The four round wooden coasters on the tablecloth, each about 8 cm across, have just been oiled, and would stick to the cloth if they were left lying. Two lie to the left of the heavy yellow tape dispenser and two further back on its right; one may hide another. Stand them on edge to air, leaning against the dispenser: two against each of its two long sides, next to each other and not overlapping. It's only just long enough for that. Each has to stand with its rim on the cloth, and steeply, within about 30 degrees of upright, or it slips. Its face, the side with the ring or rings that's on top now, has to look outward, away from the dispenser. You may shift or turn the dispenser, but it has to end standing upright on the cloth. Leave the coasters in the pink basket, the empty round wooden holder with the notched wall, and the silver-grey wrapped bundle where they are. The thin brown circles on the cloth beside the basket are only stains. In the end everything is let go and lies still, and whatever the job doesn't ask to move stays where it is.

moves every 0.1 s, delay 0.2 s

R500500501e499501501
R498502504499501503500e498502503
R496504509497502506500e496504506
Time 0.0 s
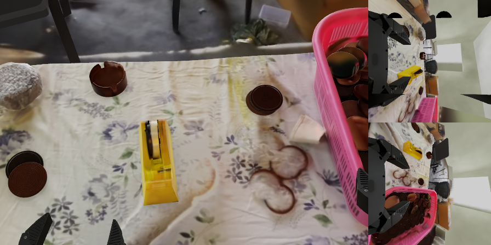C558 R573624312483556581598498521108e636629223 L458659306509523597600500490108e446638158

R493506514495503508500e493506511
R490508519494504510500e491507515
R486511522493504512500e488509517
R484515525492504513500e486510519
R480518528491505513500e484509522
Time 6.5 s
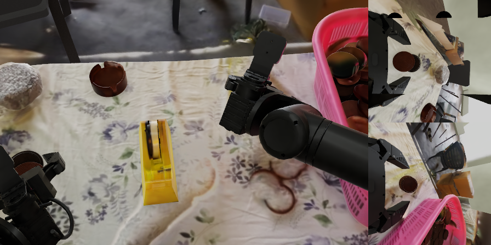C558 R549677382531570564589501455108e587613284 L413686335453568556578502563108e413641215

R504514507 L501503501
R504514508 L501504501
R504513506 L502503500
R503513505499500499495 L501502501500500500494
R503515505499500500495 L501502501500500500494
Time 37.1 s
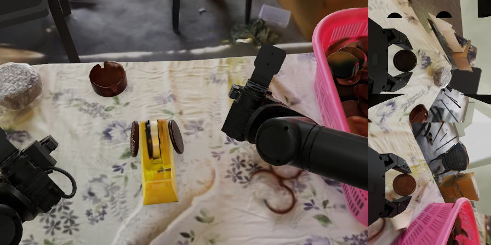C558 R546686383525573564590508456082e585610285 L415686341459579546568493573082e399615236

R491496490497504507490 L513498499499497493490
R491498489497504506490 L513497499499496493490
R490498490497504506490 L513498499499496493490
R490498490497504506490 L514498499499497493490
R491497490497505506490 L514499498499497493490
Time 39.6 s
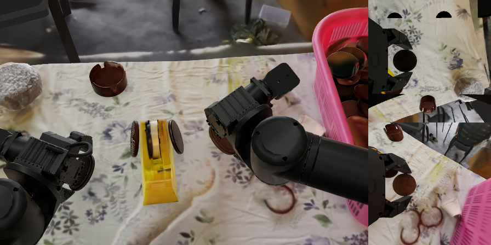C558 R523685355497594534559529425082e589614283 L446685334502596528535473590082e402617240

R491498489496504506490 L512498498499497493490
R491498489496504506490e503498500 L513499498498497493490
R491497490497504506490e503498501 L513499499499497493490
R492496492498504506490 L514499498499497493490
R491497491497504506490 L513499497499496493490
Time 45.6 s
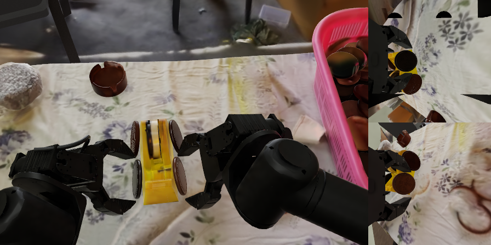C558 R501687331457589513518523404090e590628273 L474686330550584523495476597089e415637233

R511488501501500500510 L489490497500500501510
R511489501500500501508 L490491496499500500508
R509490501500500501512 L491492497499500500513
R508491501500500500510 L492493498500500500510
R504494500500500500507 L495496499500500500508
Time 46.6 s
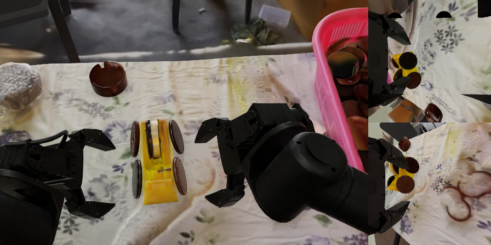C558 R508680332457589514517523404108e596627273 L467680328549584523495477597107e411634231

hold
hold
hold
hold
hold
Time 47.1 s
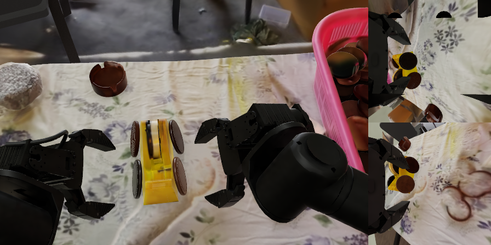C558 R508680332457589514517523404108e596627273 L467680328549584523495477597107e411634231

hold
hold
hold
hold
hold
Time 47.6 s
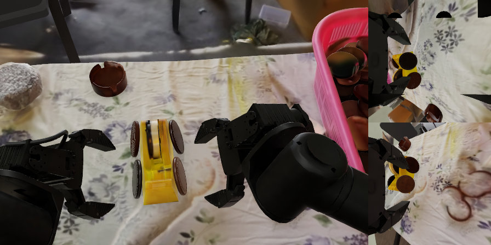C558 R508680332457589514517523404108e596627273 L467680328549584523495477597107e411634231

hold
hold
hold
hold
hold
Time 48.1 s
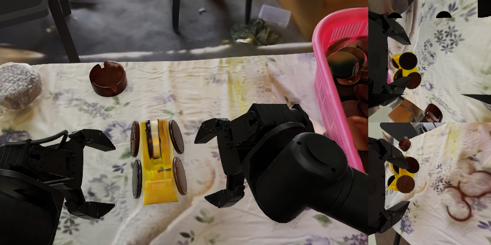C558 R508680332457589514517523404108e596627273 L467680328549584523495477597107e411634231

done
